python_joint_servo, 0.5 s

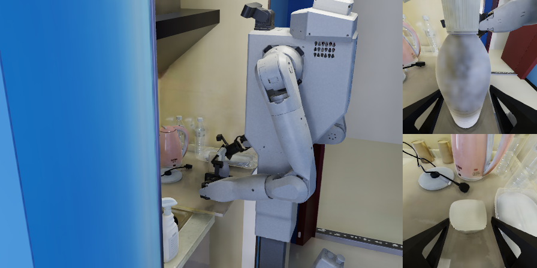R joints 32 -14 -6 106 -11 -20 8, 410 -314 69, 82 9 -57, 11 -99 0, 83. L joints -21 3 -14 -92 -12 -16 71, 285 -77 82, 2 -98 -17, -100 -2 1, 87. Camera -316 1677 984, 35 -87 -34, -93 -38 0
right.servo_j([0.555, -0.243, -0.099, 1.853, -0.186, -0.346, 0.135])
right.gripper.move(0.083)
left.servo_j([-0.369, 0.061, -0.241, -1.605, -0.210, -0.284, 1.237])
left.gripper.move(0.087)

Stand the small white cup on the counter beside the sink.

right.servo_j([0.546, -0.244, -0.094, 1.834, -0.184, -0.344, 0.141])
right.gripper.move(0.071)
left.servo_j([-0.362, 0.068, -0.270, -1.595, -0.209, -0.285, 1.206])
left.gripper.move(0.028)
